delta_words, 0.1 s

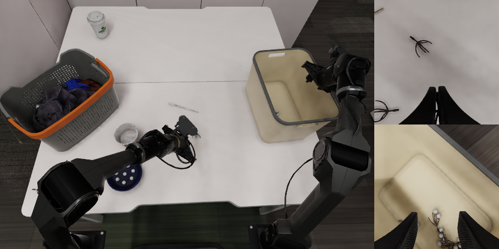R 482 611 512, 16 87 46, 77 18 -61, 39. L 24 758 332, 38 84 38, 63 6 -77, 3. Camera 866, 3 88 48, 100 -3 0

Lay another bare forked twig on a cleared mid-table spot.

R right 0 open 1 L right 76 down 9 away 33 tipaway 2 cw 2 tipright 2 close 3
